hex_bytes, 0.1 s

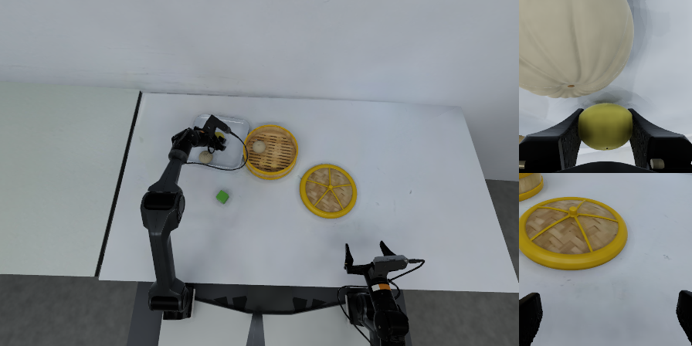R 328 844 100, 0 46 89, 99 -11 6, 100. L -164 923 534, 34 80 49, -80 -3 60, 44. Camera 947, 0 92 38, 100 0 0

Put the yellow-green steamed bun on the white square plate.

8008008008008008000008008008008008008005B2
